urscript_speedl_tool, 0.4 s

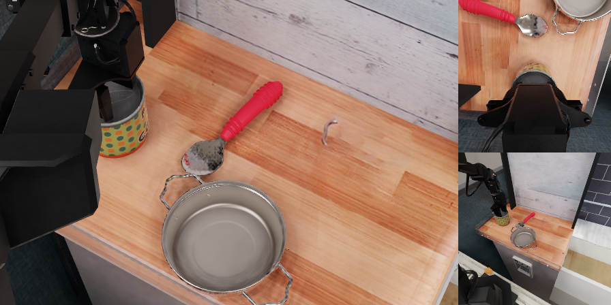R -109 556 416, -1 100 1, -41 1 -91, 36. Camera 624, 0 85 53, 100 0 0

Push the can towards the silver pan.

speedl(in_tool([0.054, 0.000, -0.018, -0.01, 0.02, 0.00]), a=5)
rq_move(88)
